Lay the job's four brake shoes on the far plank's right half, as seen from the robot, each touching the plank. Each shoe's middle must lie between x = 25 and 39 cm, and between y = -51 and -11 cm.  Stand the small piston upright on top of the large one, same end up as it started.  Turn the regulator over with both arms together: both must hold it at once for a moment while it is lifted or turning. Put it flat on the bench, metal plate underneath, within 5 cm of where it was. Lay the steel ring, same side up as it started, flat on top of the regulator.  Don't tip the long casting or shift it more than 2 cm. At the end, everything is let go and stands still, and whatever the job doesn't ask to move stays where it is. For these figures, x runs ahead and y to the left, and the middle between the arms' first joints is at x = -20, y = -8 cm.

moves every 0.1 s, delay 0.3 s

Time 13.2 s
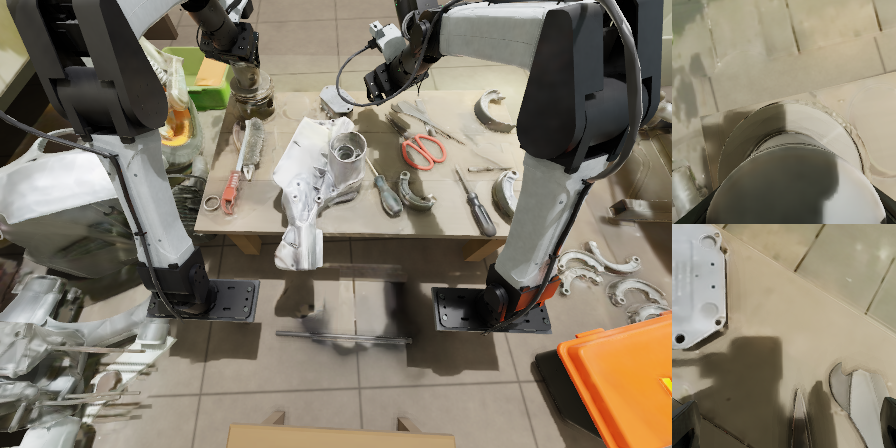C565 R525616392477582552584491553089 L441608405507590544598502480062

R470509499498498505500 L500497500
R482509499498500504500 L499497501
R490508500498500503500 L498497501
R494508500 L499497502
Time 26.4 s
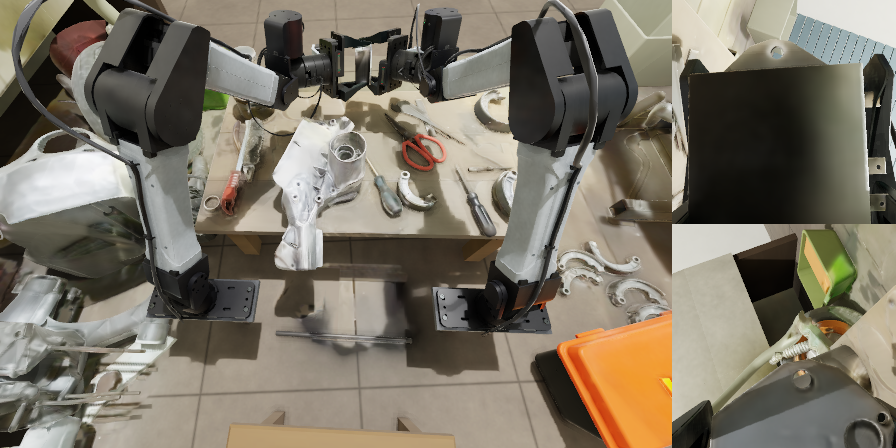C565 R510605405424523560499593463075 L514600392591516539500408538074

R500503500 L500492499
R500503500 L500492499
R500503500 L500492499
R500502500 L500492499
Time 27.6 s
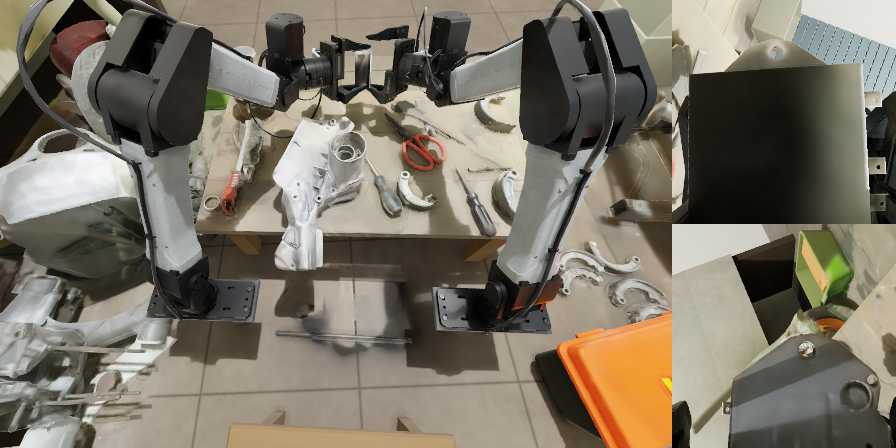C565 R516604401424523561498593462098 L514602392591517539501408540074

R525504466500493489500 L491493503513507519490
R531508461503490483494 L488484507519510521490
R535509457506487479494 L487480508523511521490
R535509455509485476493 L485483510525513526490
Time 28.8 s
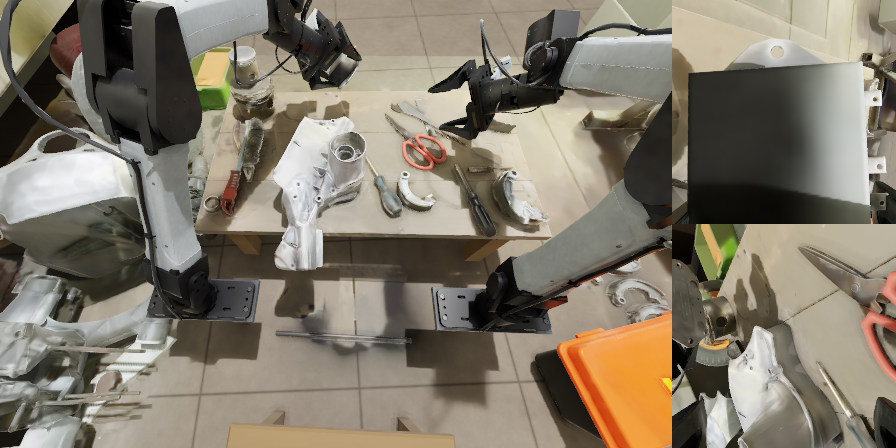C565 R550607363430560540548580464081 L501605393565570529572431508074

R554523444510476461494 L477532511516513543490
R555527441507476461492 L478532510513511538490
R554528440504477462494 L478533509511509534490
R546526446502478466493 L482536506507505526490
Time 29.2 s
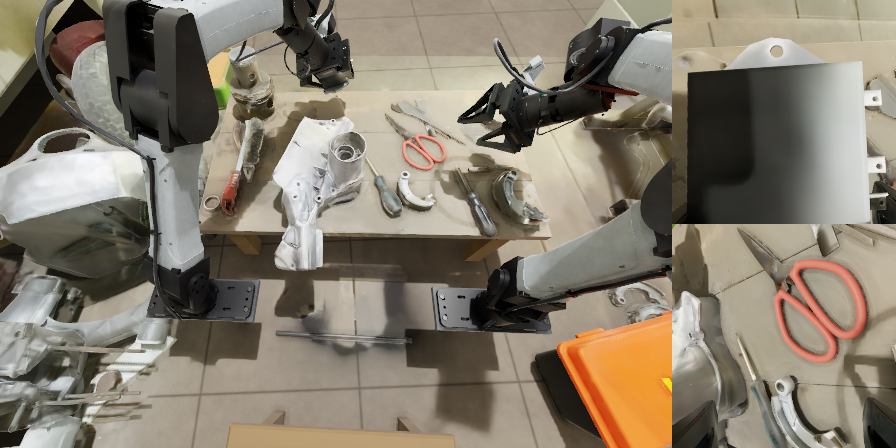C565 R566608348446576536576563483070 L496613395539585535592464485074

R539523451500480471500 L486541503503502519490
R528520461498484479500 L488549497498500514490
R520517468496487484500 L489553494496500511490
R509514478496491491500 L491550493495499509490
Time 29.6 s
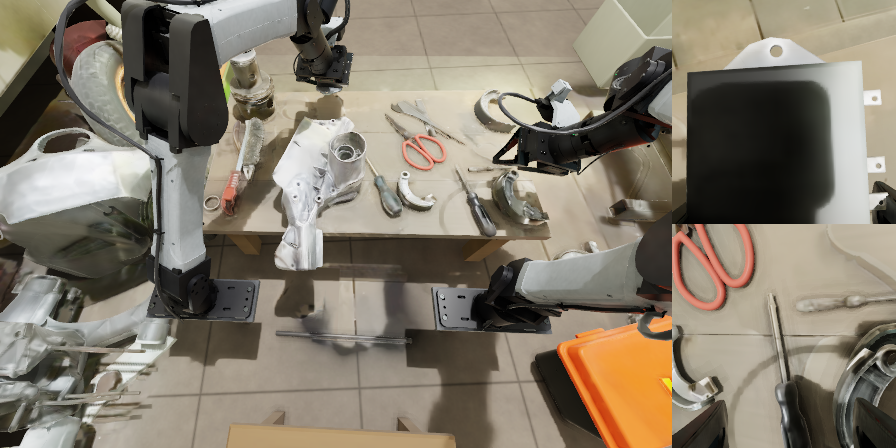C565 R583613332470589536595531502061 L492616399521587545596491473074

R502511484496494496500 L492546492495499508490
R499510488496497499500 L493537493495499507490
R498509490496498501500 L493530492495499507490
R497509490496499502500 L493526493496499506490
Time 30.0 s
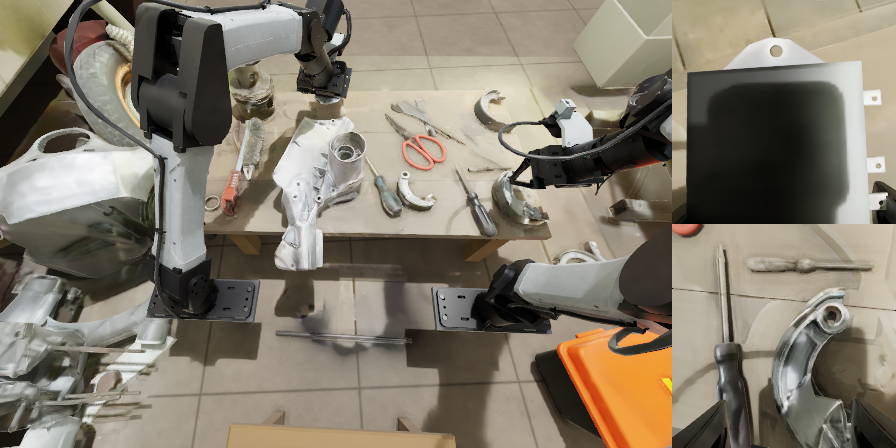C565 R590616326482592534598514513060 L491625399517587546596496472074

R497509491496500502500 L493525493496499506490
R496507492497500502500 L493525493496499506490
R498504495 L493524493496499506490
R499502498 L494521494496499506525
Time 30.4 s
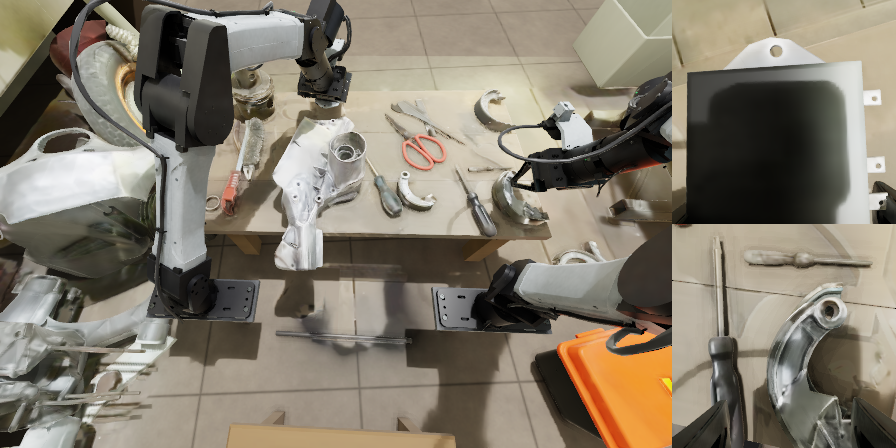C565 R590616325483593533598513515060 L491627399517588545596496472074

L497515495497499504525
L498507497499500502520
L499506497
L499506497
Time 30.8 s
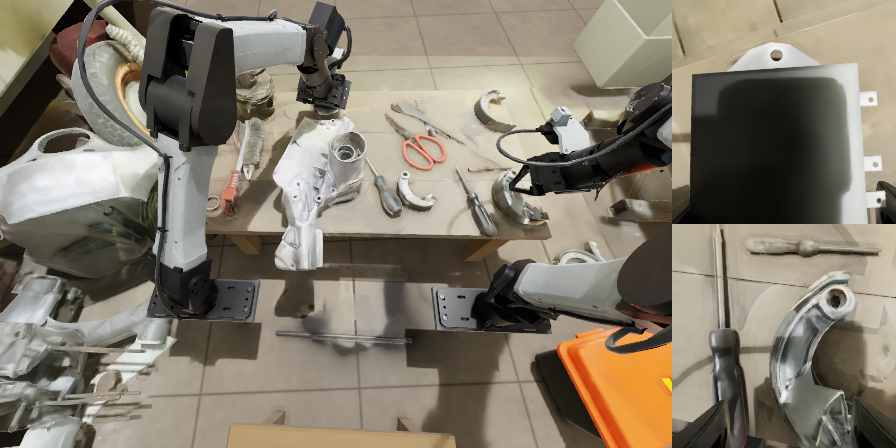C565 R590618323482593531598514514060 L490631398513589544596499473087

L499504498
L499504498
L500504498
L500503499
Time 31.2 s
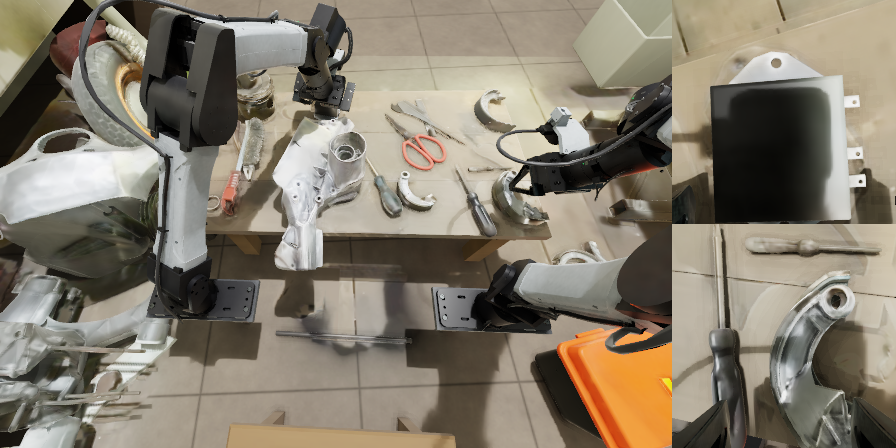C565 R590618323482593531598514514060 L490632398512589544596501473097

L500502499
hold
hold
hold
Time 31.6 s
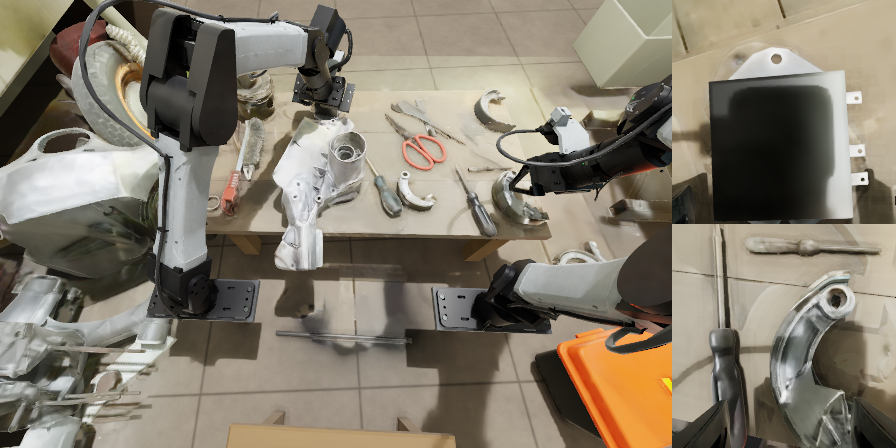C565 R590618323482593531598514514060 L489632397512589543596501473097

hold
R499510506500501499500 L500489500
R498519513 L500477500
R497527511499502499500 L501455502
R496530507 L505430509504500497500
R497526502 L506421511506500496500
R498522501 L505423509507500496500
R499512501 L496439499506503496500
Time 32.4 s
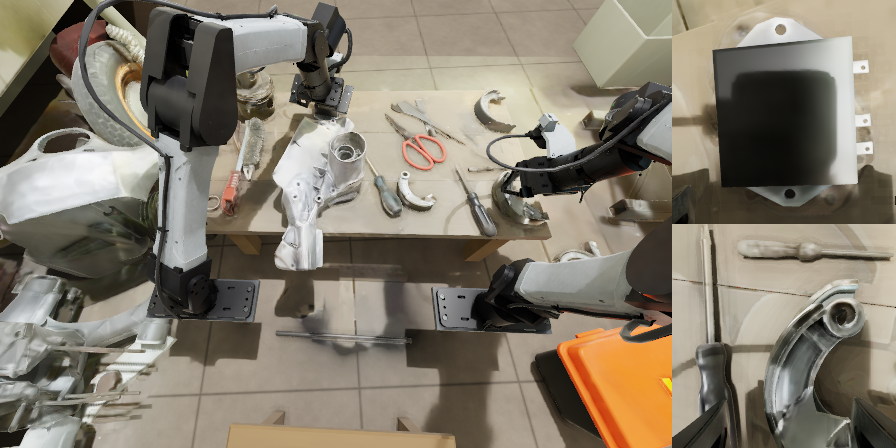C565 R589624326482593532598514514060 L488629394508593537596502472097

R500506502 L489452491506506496500
R501501503 L476464475504511497495
R501500504 L466466465505514496495
R501500503 L456473457505517495491
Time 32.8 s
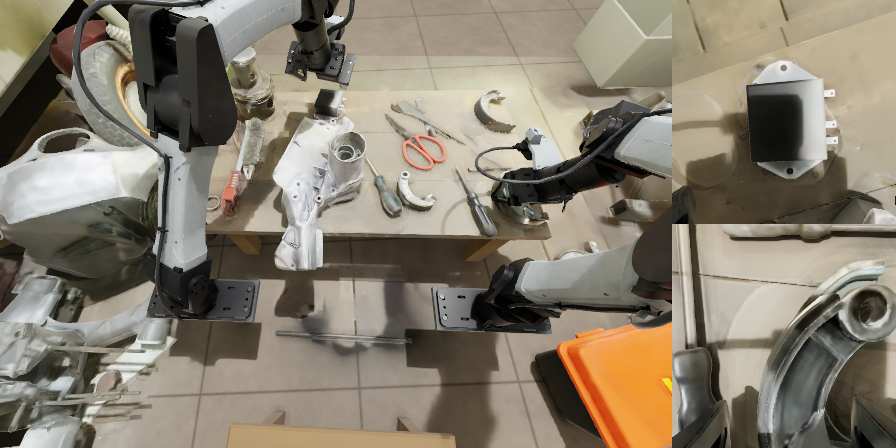C565 R588631325482594530598515513060 L488613395509592538596502471097

R501500503 L452482451505520496494
R501500503500500498460 L452493446504523496492
R500500502500500499460 L453500444504525496494
R500500501500500499462 L454504444504526496492
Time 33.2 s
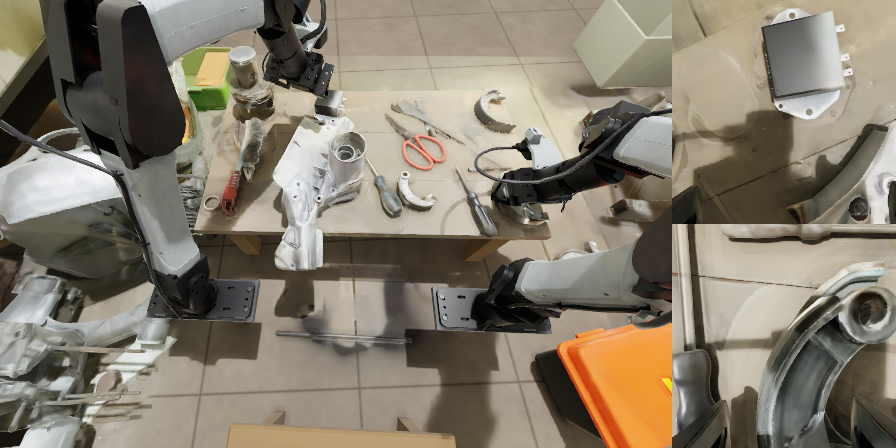C565 R588631325482594530598514513060 L479611385514592537592502461090

R500500501500500500468 L456505445505527496494
R500500501500500500468 L458506446505528495492
R500500501500500500468 L458506447506529495494
L460507448507529495493
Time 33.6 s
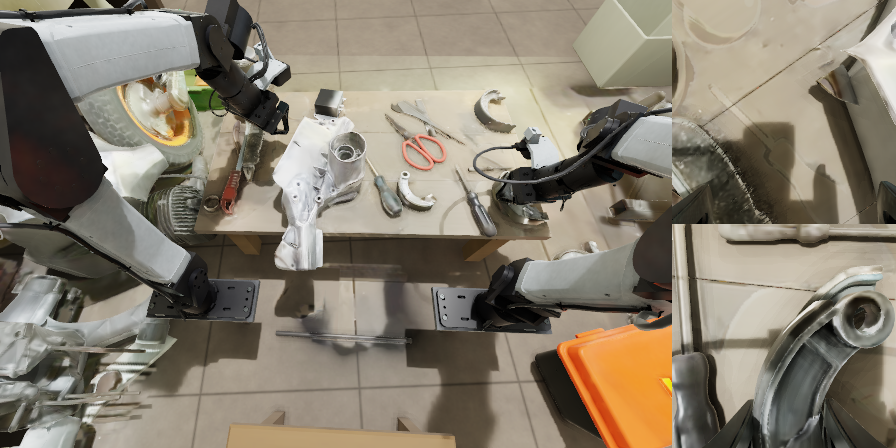C565 R588631326483594530598513513033 L460615365522592532583499444079

L463508449507529496495
L468506455508528496493
L470505460509527496495
L476502468510524496500
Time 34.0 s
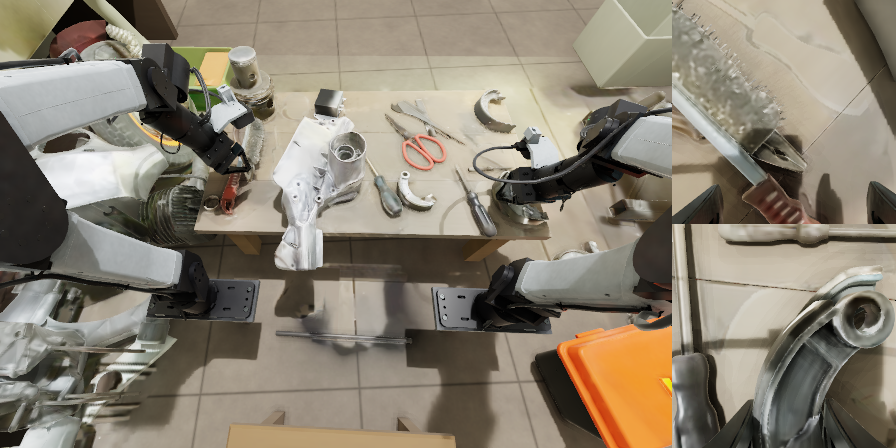C565 R588631326483594530598513513033 L442622345530592523570495428070

L481501475511522497500
L487498484510518497500
L491498488509514498500
L497497494507509498500
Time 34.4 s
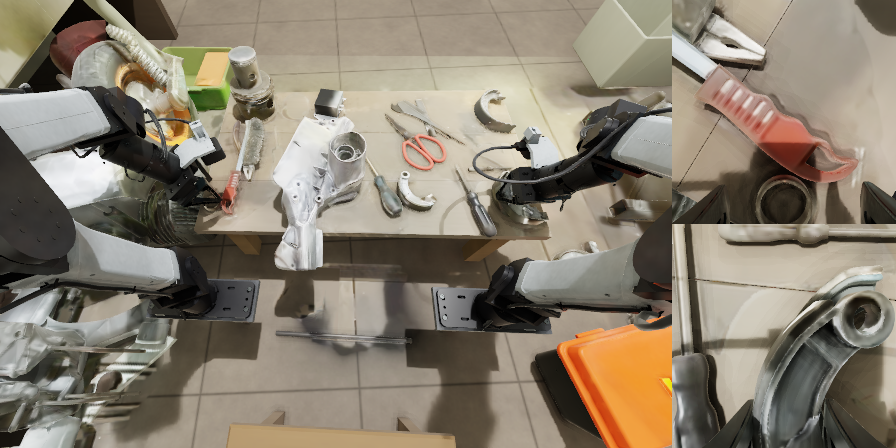C565 R588631326484594530598513513033 L428628328538591515552493415063

L502496498505505497500
L503494500503502497500
L503494500503500496500
L503494501502499496500
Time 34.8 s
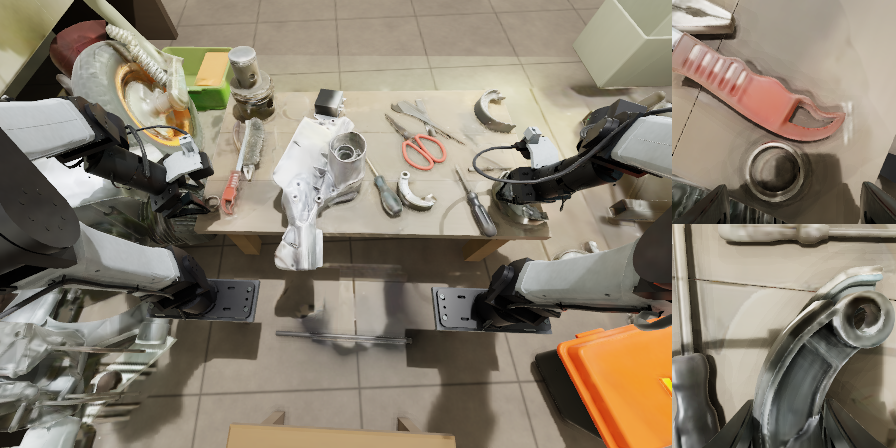C565 R588631326484594530598513513033 L424629324540591515540498408063

L503494501502499497500
L503495502502499497500
L501496502
L501497502
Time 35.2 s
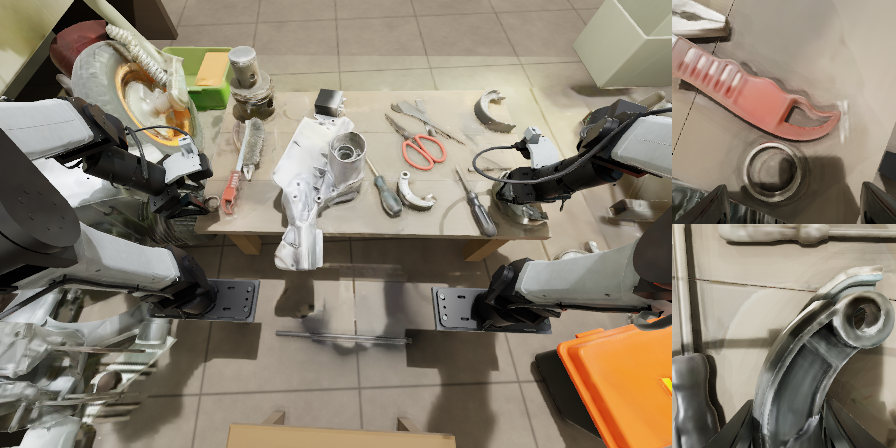C565 R588631326484594530598513513033 L425629323541590515538498408063

L500497502
L500498501
L499498501
L499498501
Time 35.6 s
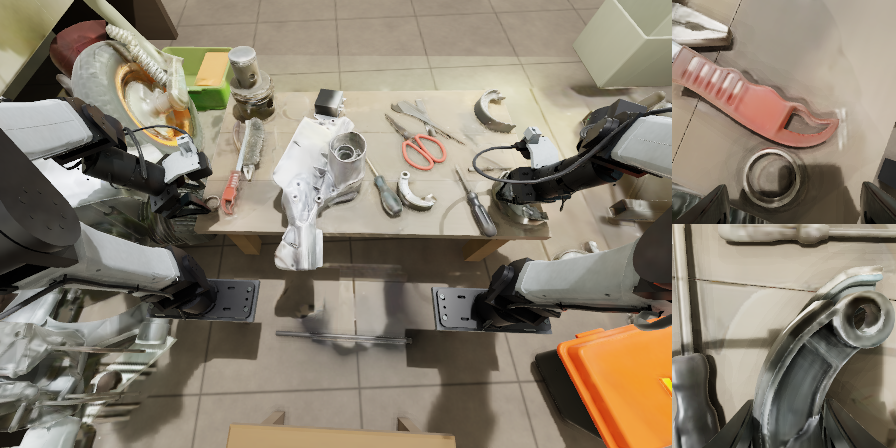C565 R588631326484594530598513513033 L425628324543589516539498408063

hold
hold
hold
hold
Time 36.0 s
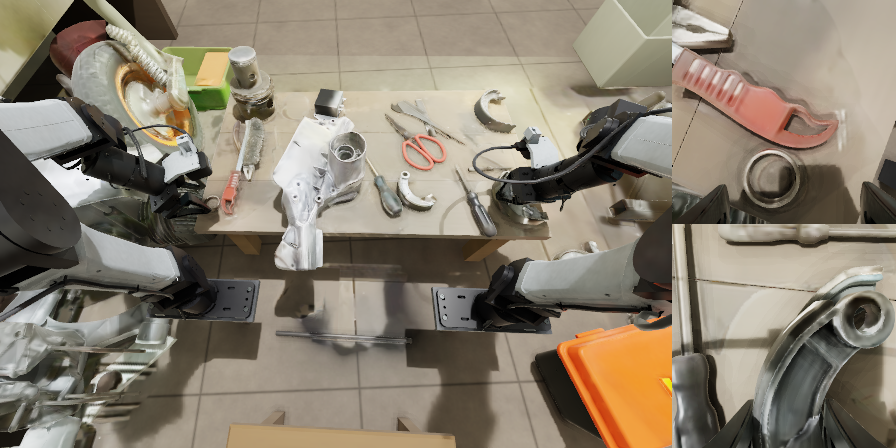C565 R588631326484594530598513513033 L425628324543589516539498408063

R500489500 L497507505
R500478500 L495514509
R502464504 L495523509
R504452511505501498490 L498529505
R504451528507503497490 L501528499497500499500
R501455539507505497490 L504526494496500499500
R497466556504509499490 L504518494497500499500
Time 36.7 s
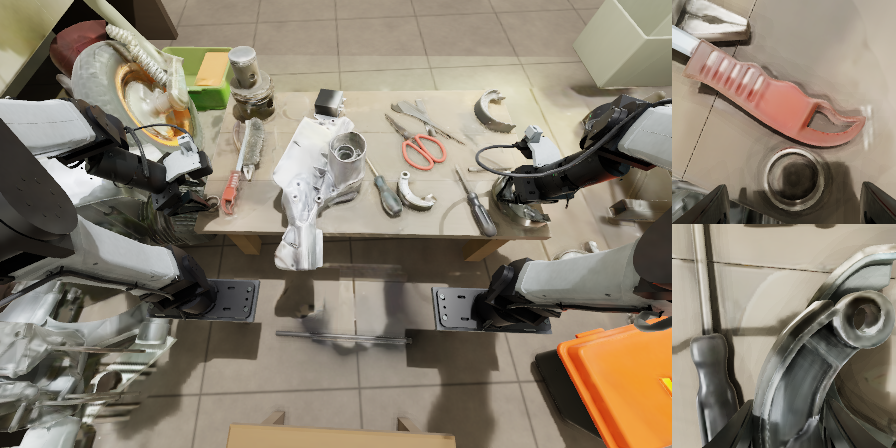C565 R587628324481595525598517512033 L423631327542589519539501408063

R495477565501513501490 L503513493496500499500
R494485573500517501490 L503509494496500499500
R495488577501519501490 L503509495497500499500
R496490579502520501490 L502508495497500499500
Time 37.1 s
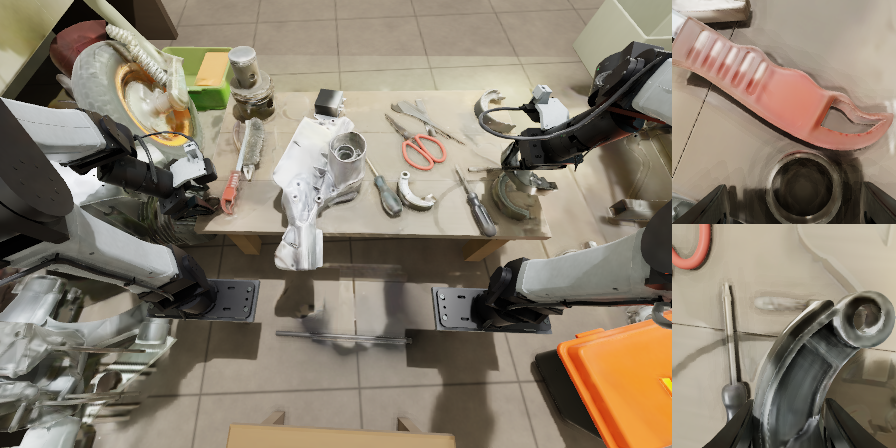C565 R585617338483594528598515511033 L423636327542589519539501408063

R497492579502520501490 L502508495497500499500
R497495579503519501490 L502507496498500499460
R496498579503519501490 L501504498499500500460
R497504570502517501490 L500502499499500500460
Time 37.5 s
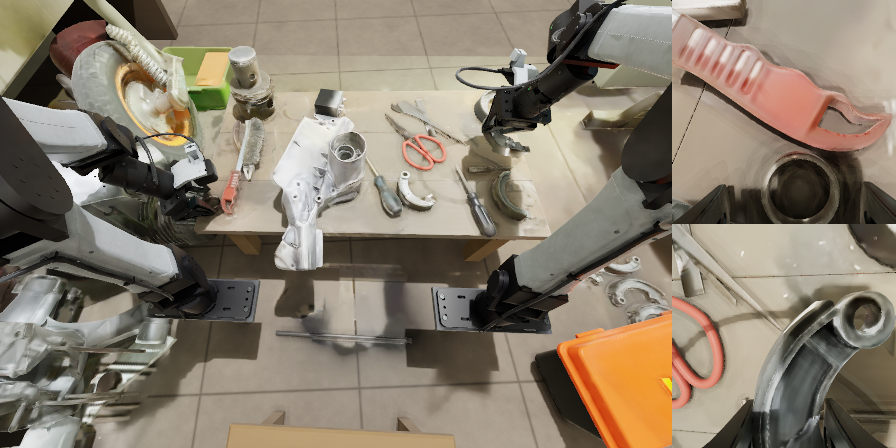C565 R581618360485595527599516499033 L423637327542589518539500408063

R498508562501516501490 L500502499499500500465
R501512544501513500490 L500502499499500500465
R503514531502510500490 L500502499499500500465
R504512517503506499490 L500502499
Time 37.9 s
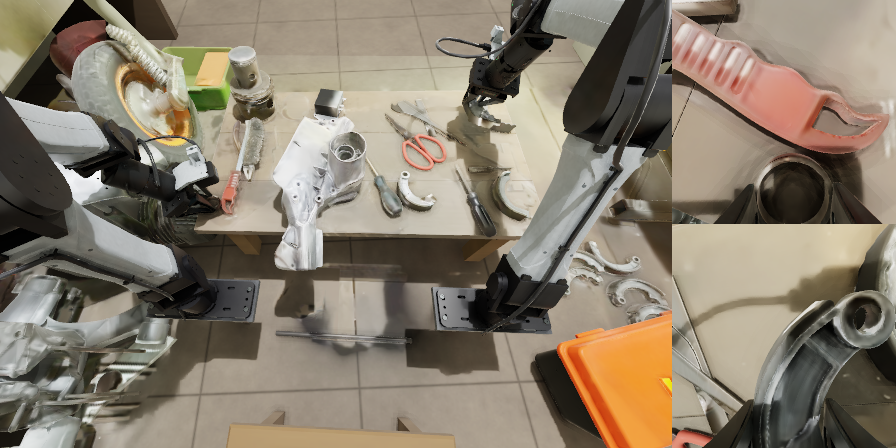C565 R577623389488595529597518482033 L424638326543589517539499408036

R506509513504504499490 L500502499
R505507507503502499490 L500502499
R504511501 L500502499
R504510497 L500502499
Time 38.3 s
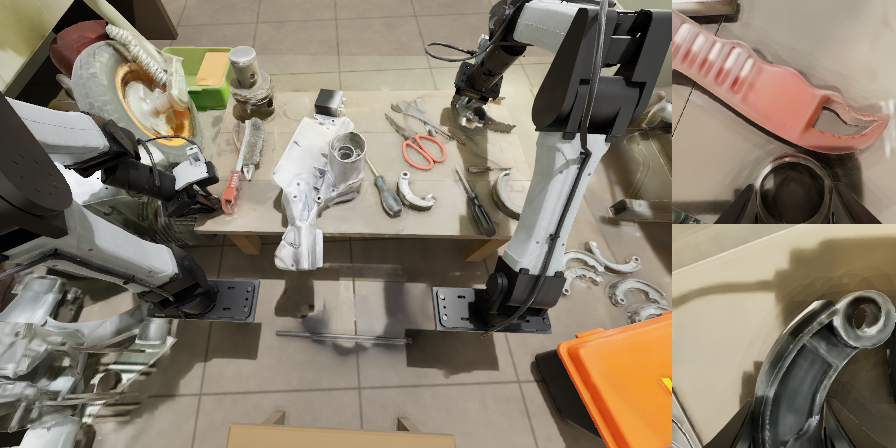C565 R576633398489595528595518474033 L424638326543589517539499408036

R504505496 L500502499
R504499498 L500502499
R504496499 L500502498
R504496499 L500502499
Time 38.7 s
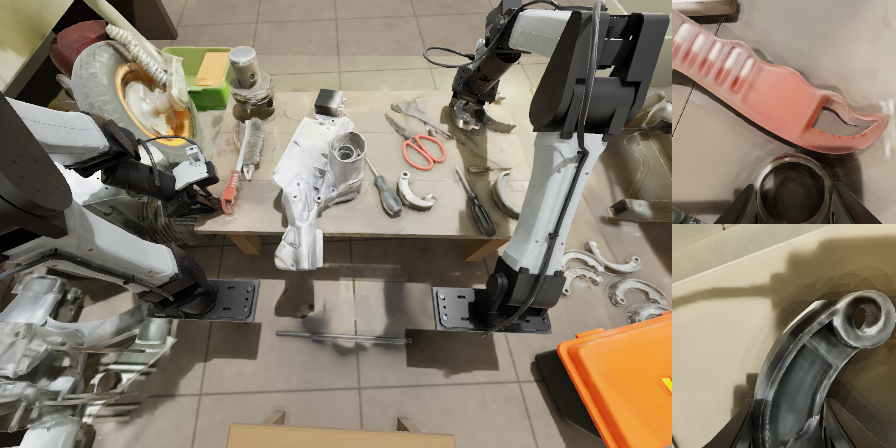C565 R577636400490595531594519473033 L424638326543589517539499408036

R504497499
R503497499501501499516 L500502499
R502497499501501499516 L500502498
R502496498500501499514 L500502499
R502496499 L500502499
R501496499 L500502499
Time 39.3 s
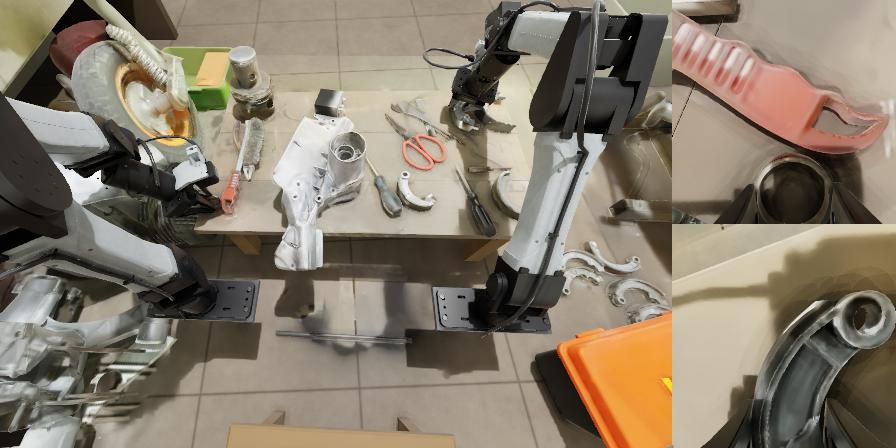C565 R577637400490595531595519473041 L424638326543589517539499408036

R500496499 L500502498
R500496500 L500502499
R500496500 L500502499
R499496501 L500502499
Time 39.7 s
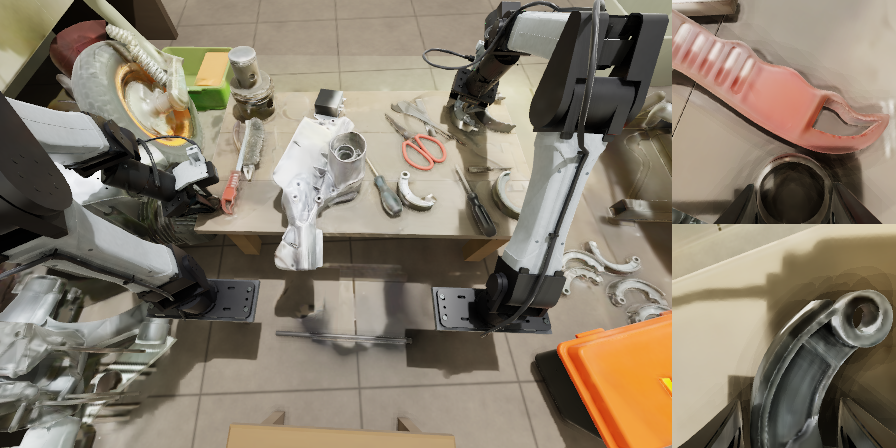C565 R577637400491595531595518473048 L424638326543589517539499408036

R499496501 L500502499
R499496501 L500502499
R499496502 L500502499
R499497502 L500502499
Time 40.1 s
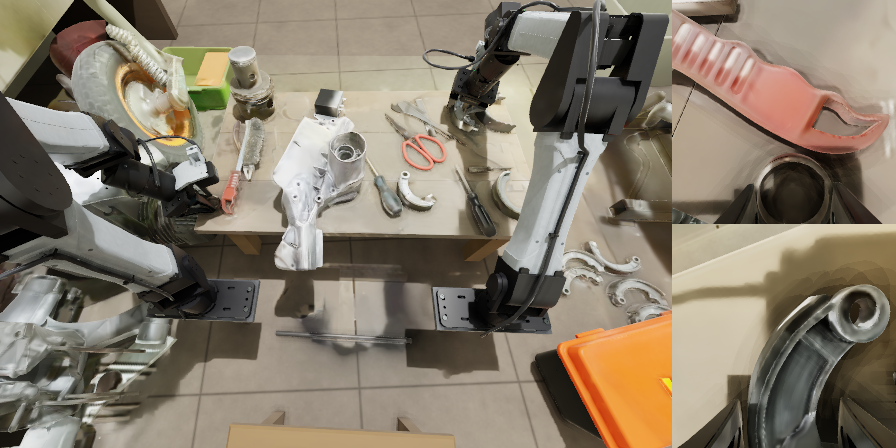C565 R577637399491595530594517472048 L424638326543589517539499408036

R500497501 L500502499
R500498501 L500502499
R499498501 L500502499
L500502499
L500502499
L500502499
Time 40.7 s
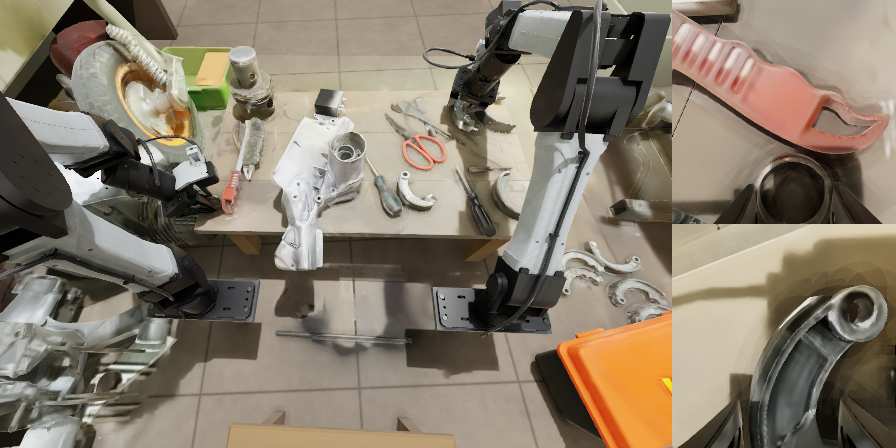C565 R577636399492595531594517472048 L424638326543589517539499408036

R500489503 L498491499
R500478505 L495481499
R501460513 L496470505
R502449519504500500500 L494461518505499503490
R502455514504499499500 L505457533507496505490
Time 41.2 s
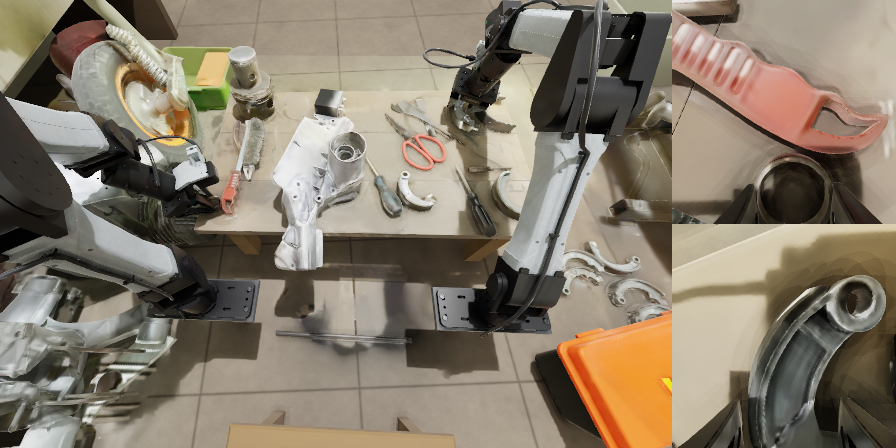C565 R577636398491595529594517472048 L424638326543589517539499408036

R502470507502498499500 L517456542506493504490
R503490489499497499500 L533459551504489502490
R504494480500495498500 L540461556502485501490
R507497463500493497500 L545465559501482501490
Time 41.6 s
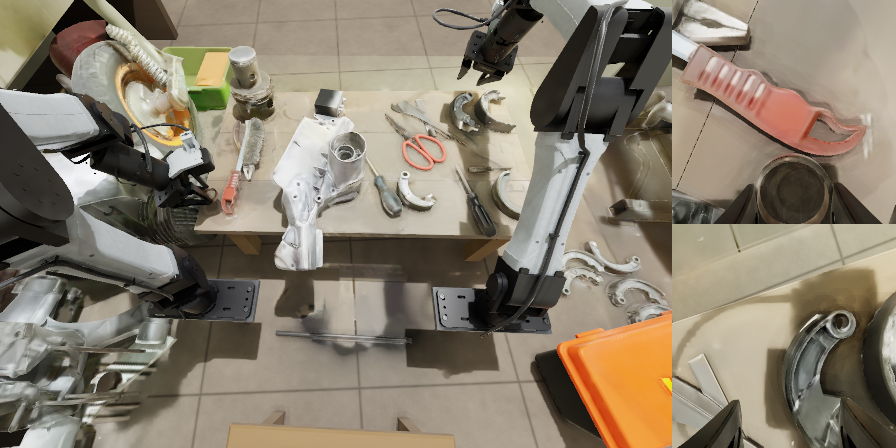C565 R577616401492594533595518473048 L426630329544589515539496408036

R510494453501491496500 L545470561500480500490
R512499441501489495500 L546475560499479500490
R512506435501488494500 L546476560499479500490
R511514428500487494500 L547474561500480500490
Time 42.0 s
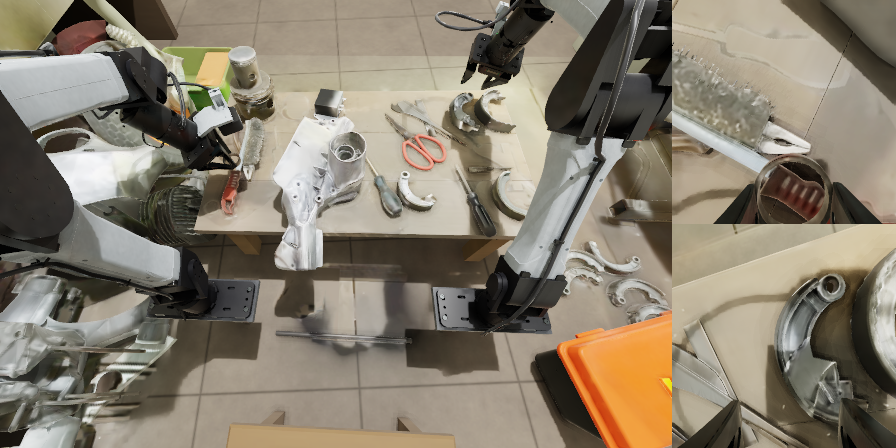C565 R577615394492595531595517475048 L438621344541589519544499410036

R510518425500486494500 L547474562501480500490
R510520424499485494500 L547474563502481500490
R509520424499484494500 L547475563503481501490
R508520427500484494500 L547478561503481501490
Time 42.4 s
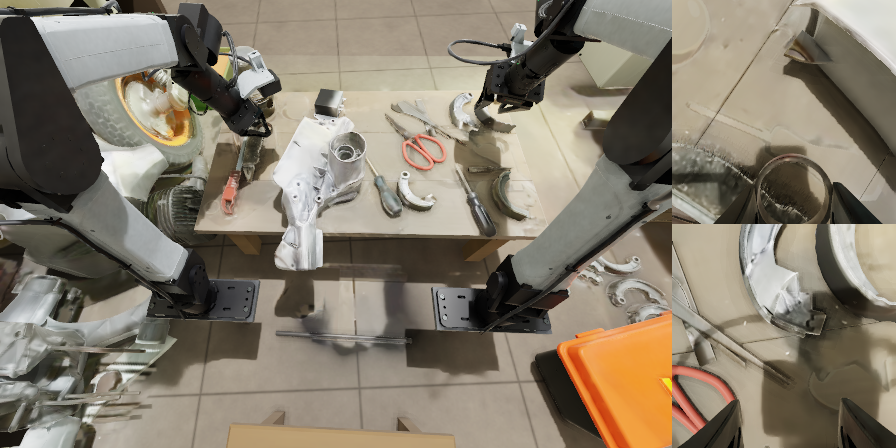C565 R581614369494594533598512485048 L458616364537590523558497418036

R507520429500484494500 L547482558502482501490
R506519439500485495500 L540488552502484501490
R505517449500485496500 L535493547503485501490
R502515463499487498500 L524501535503488501490
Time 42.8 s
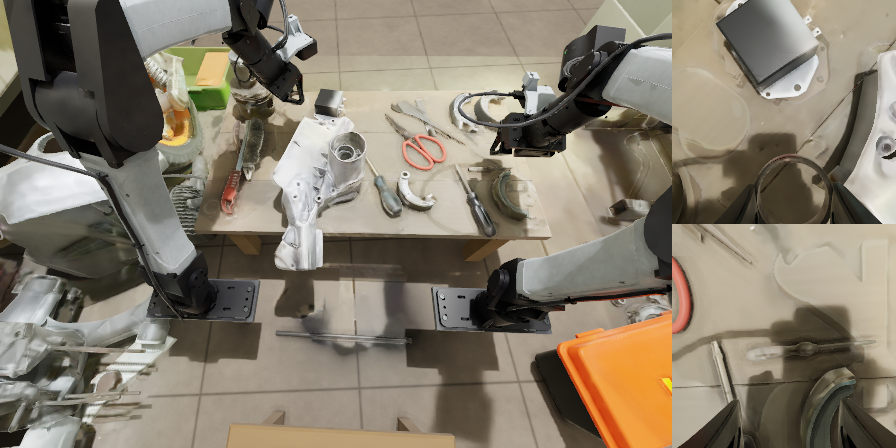C565 R585618341496595532600505495048 L475613384533590528569497428036

R500513472498489499500 L517506526504491501490
R498511484498492500500 L508507515504494501490
R497509491497494501500 L505505512505496500490
R496509495497496502500 L503498507504497500490
